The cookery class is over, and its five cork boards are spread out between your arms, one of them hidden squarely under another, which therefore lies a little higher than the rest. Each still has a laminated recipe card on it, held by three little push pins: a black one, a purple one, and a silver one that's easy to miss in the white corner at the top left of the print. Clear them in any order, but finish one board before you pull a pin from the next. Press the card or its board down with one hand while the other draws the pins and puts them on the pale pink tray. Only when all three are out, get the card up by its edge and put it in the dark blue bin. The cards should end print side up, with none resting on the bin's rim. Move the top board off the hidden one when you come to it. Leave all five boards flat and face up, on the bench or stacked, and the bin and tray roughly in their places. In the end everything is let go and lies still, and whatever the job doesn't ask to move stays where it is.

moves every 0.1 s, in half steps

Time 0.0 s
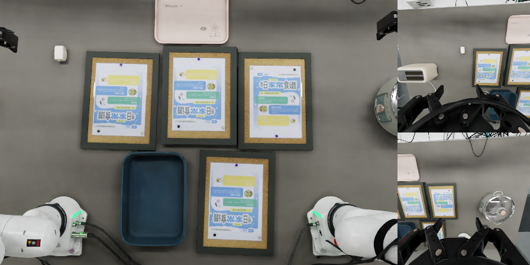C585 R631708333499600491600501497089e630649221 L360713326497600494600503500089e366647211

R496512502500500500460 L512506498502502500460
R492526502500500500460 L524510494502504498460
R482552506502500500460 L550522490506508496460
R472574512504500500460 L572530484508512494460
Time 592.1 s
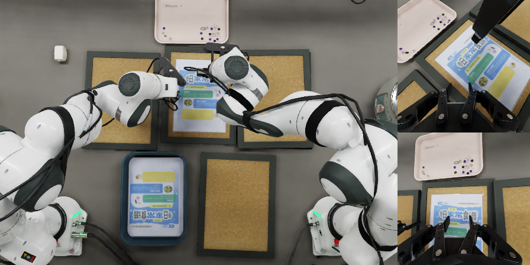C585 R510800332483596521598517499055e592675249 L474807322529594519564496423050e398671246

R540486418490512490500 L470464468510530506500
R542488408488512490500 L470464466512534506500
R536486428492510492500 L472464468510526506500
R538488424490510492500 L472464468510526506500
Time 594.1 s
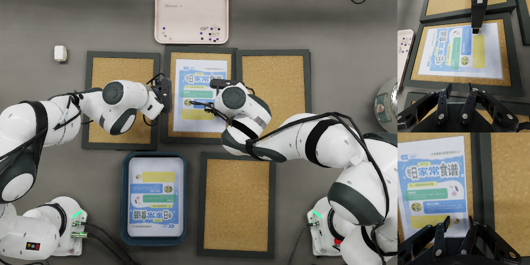C585 R520811298496600505600505492055e592668240 L467808311535593513504513401050e385668250

R498502516504508500500 L482502484506508504500
R498502516504506500500 L484500484504506504500
R498502514504506500500 L484498486504506504500
R498502510 L484494490504506504500
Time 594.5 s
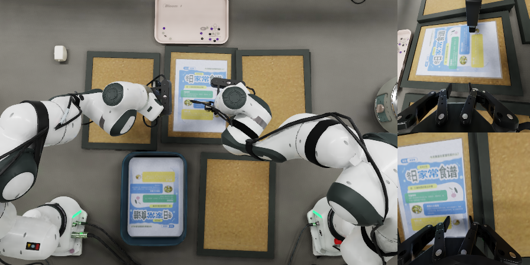C585 R520811300496600506599505489055e592668240 L467809310536592513502513401050e385668250

R498502508 L484492490504506504500
R498502506 L484492492504504504500
R500502504 L484492490504504504500
L486492490
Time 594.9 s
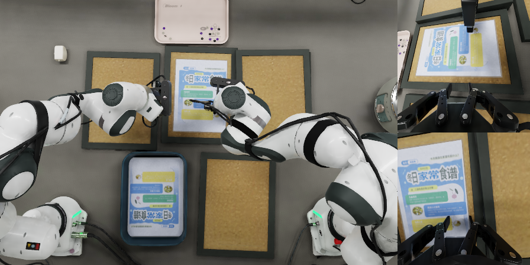C585 R520811300496600506599505488055e591669240 L467809310536593513500514401050e385668250

L486490492
L488488494
L490488498
L492488500
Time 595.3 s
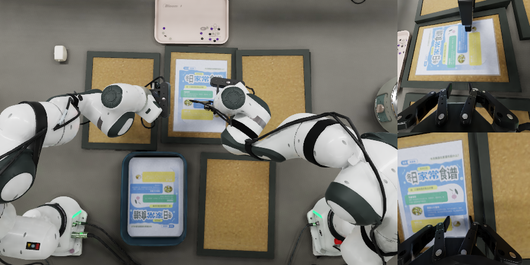C585 R520811300496600507599505489055e591669240 L466809309535593514500515401050e385668250

L494492500
L498496498
hold
L502504498
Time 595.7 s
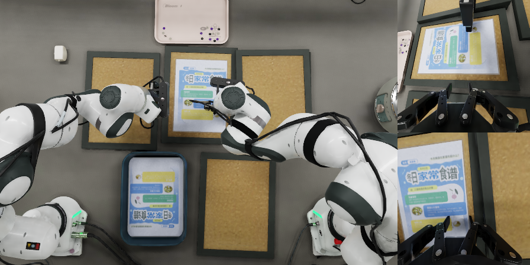C585 R520811300496600507599505489055e591669240 L465808309534593515500515401050e384666248

L504506500
L504504500
L504504500
L504504500
L504504500
L504504502
L504502502
L504502504
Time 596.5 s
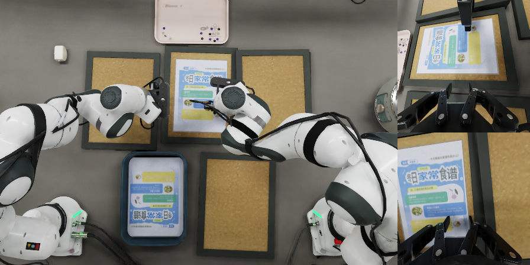C585 R520811301496600507599505489055e591669240 L465808308534593514500515401050e385666248

L504502504
L504502504
R500500498 L506504504
R502502498 L506504504
L506506504
R504504498 L508508504
R504506498 L508512504
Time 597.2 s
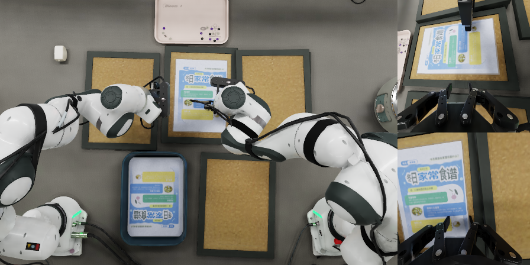C585 R520811301496600507599505489055e591669240 L465808309534593514500515401050e385667248

R504508498 L510514504
R504510498 L510516504
R504512498 L510516504
R504514498 L510516504
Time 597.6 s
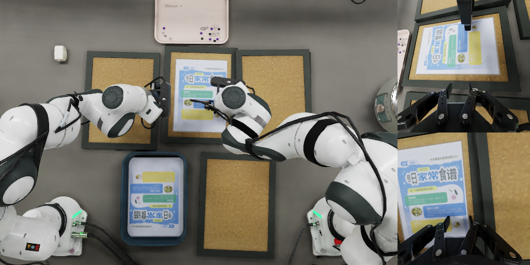C585 R520811301496600507599505489055e592669241 L465809309534593514500515401050e386667249

R504516496 L510516506
R504516496 L510514506
R502514496 L508514506
R502512498 L508514504
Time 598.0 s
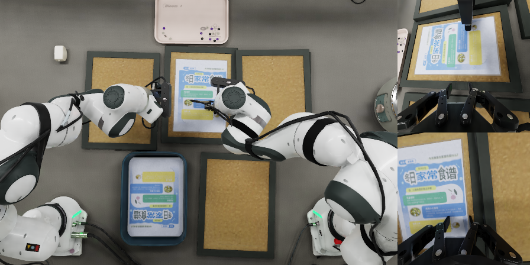C585 R520812301496600507599505489055e591669241 L466810309533593514500515401050e387668249

R502512498 L508514504
R502510498 L508514504
R502510498 L508512504
R502510498 L508510504
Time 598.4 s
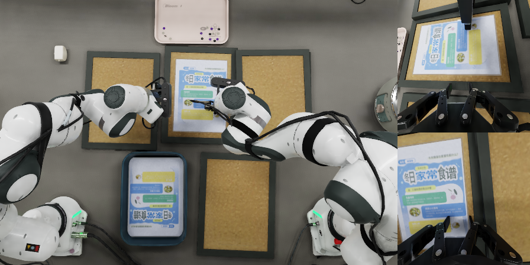C585 R520813301496600507599505489055e591669241 L466811308533593514500514401050e387668250

R502510498 L508510504
R502508498 L508510506
R502506498 L508508506
R502504500 L506506504
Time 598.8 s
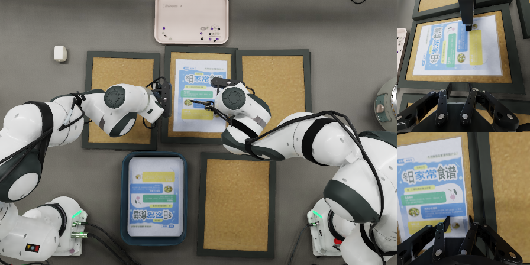C585 R520813301496600507599505489055e591670241 L466812309534593514500515401050e387669250

R502504500 L504506502
R502504500 L500506500
R502504500 L500508498
R502504500 L500508498
R502504500 L498508498
R502504500 L498508498
R502504500 L498508498
R502504500 L498508498
R502504500 L498508498
R502504500 L498508498
R502504500 L498508498
L498508498
R500504500 L498510498
R498504500 L498510498
R496504500 L498512498
R494504500 L498514498
R492504500 L498516498
R490502502 L498518496
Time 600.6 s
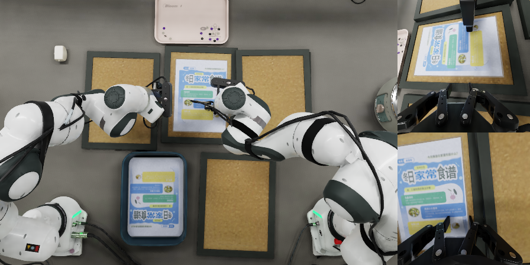C585 R520813301496600507599505489056e591670241 L467811310535593515500516401050e387669251

R488502502 L498520496
R488502504 L498520496
R486502506 L498522496
R484504506 L498522496
R482504508 L496522496
R480504510 L496522496
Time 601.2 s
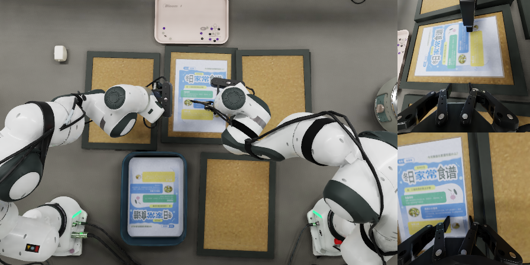C585 R520813301496600507599505489056e591670241 L467811310535593515500516401050e388669250

R480504512 L496522496
R480504512 L496522496
R480504512 L496522496
R480504510 L496522496
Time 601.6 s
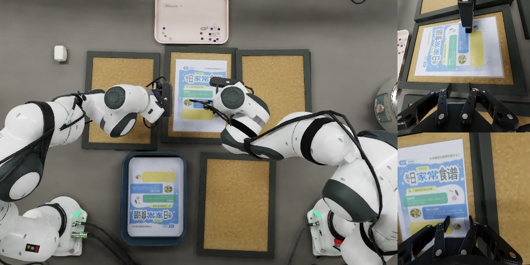C585 R519813302495600507599505489056e590670242 L467811310535593515500516401050e388669250

R480504510 L496522496
R482504510 L496522496
R482504510 L496522496
R482504510 L496522496
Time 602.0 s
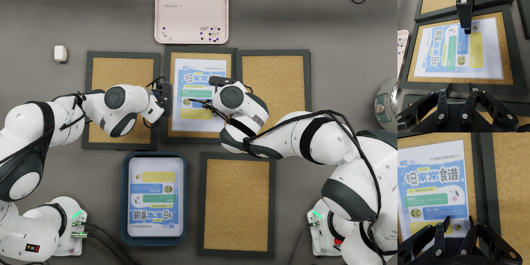C585 R518813302495600507599506489056e590671242 L467811310535593515500516401050e388669250

R482504510 L496522496
R482504510 L496522496
R484504510 L496522496
R484504510 L496522496
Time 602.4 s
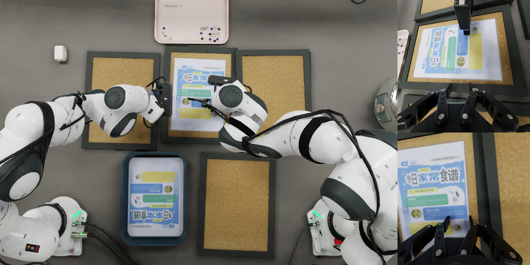C585 R517813303495600508599506489056e590671242 L467811310535593515500516401050e388669250

R484504510 L496522496
R484504510 L496522496
R484504508 L496522496
R484504508 L496522496
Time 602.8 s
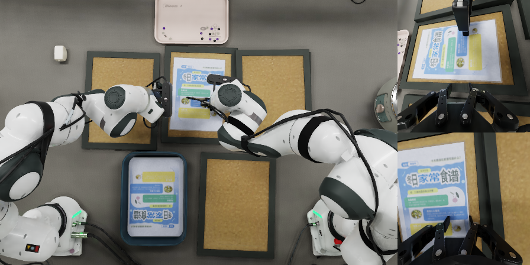C585 R516813304495600508599506489056e589672243 L467811310535593515500516401050e388669250

R484504508 L496522496
R484504508 L496522496
R484504508 L496522496
R484506510 L496522496
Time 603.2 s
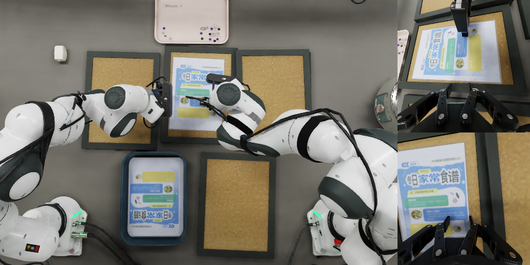C585 R516813305495600508599506489056e589672243 L467811310535593515500516401050e388669250

R484506510 L496522496
R484506508 L496522496
R484506508 L496522496
R486506506 L496522496
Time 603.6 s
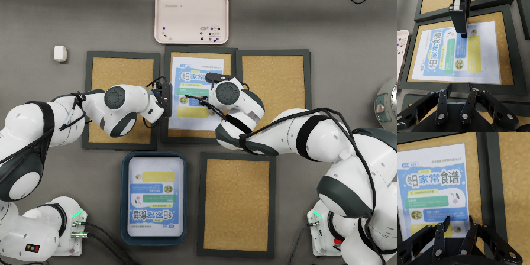C585 R515813305495600508599506489056e589673243 L467811310535593515500516401050e388669250

R486506506 L496522496
R486506506 L496522496
R488506504 L496522496
R488506504 L496522496
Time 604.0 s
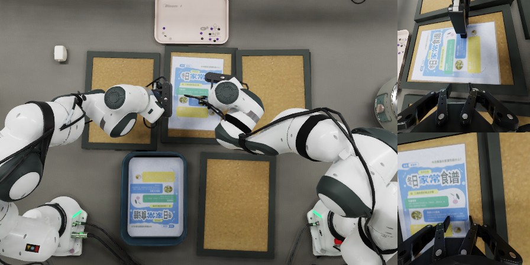C585 R514813306495600508599506489056e588673243 L467811310535593515500516401050e388669250

R490506504 L496522496
R490506504 L496522496
R490504504 L496522496
R490504502 L496522496
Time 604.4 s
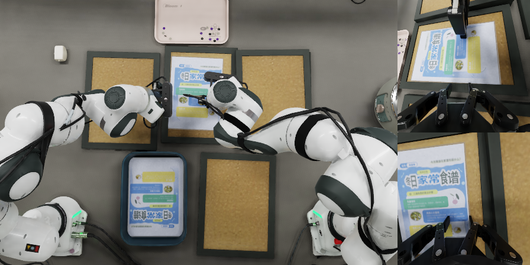C585 R514813306496600507599505489056e588674244 L467811310535593515500516401050e388669250

R490504500 L496522496
R492504500 L496522496
R492504498 L496522496
R492504498 L496522496
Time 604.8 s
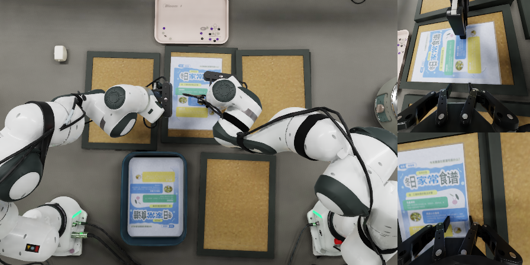C585 R514814307497600507599504489056e588674244 L467811310535593515500516401050e388669250

R492504498 L496522496
R492504498 L496522496
R492504498 L496522496
R492504498 L496522496
R492504498 L496522496
R492504498 L496522496
R492504498 L496522496
R490504498 L496522496
R490502500 L496522496
R488502500 L496522496
R486502500 L496522496
R484502500 L496522496
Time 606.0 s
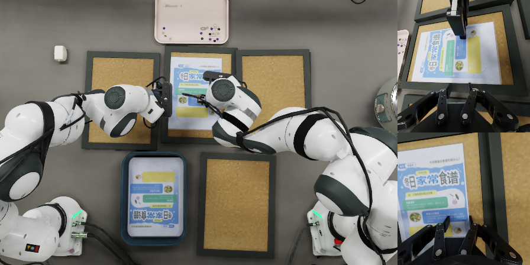C585 R514814307497600507599503489056e587674244 L467811310535593515500516401050e388669250

R482502500 L496522496
R480502500 L496522496
R480500502 L496522496
R478496502 L496522496
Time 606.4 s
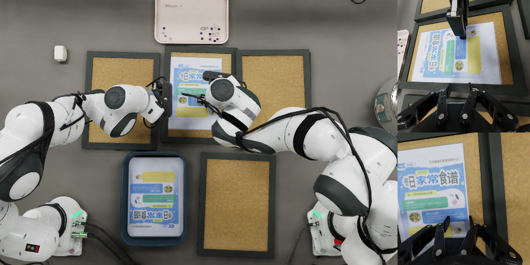C585 R514814307498600506599503489056e587675244 L467811310535593515500516401050e388669250

R478492500 L496522496
R476486502 L496522496
R474480502 L496522496
R472474502498498506500 L496522496
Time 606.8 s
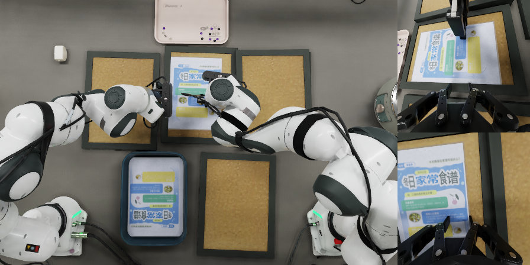C585 R514814307498600506599502489056e587675244 L467811310535593515500516401050e388669250

R472468502498498508500 L496522496
R470462500494498510500 L496522496
R468454500490498514500 L496522496
R466448500486498518500 L496522496
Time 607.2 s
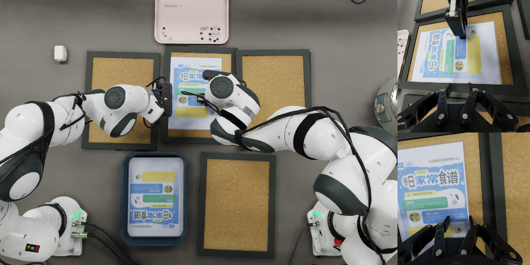C585 R514813307498600504599502489056e588675245 L467811310535593515500516401050e388669250

R464444500482498522500 L496522496
R464442500480496526500 L496522496
R462440500480496530500 L496522496
R460440500480496532500 L496522496
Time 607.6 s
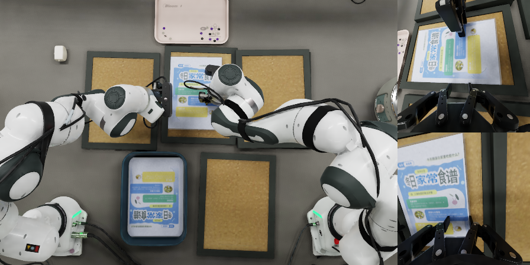C585 R513810307490599493599509489056e592675248 L467811310535592515500516401050e388669251

R460442498482496532500 L496522494
R464444496482494530500 L496522494e504512510
R468450496482492530500 L496522494
R466450494484488530500 L496522494
